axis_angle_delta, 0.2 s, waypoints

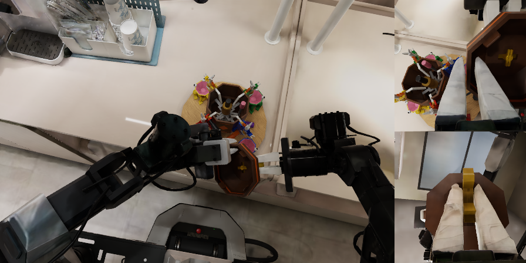R 298 -69 252, -19 93 -31, -92 -28 -28, 10. L 324 -19 311, 39 -77 -50, -92 -28 -29, 14. Camera 164 24 935, 27 5 -96, 17 -99 0

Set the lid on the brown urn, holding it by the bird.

right position: 0.3 -0.3 -0.1; rotation: 0.80 0.39 -0.46 0.4; gripper: 0.0
left position: -0.1 0.3 0.0; rotation: 0.79 0.42 0.46 0.3; gripper: 1.4
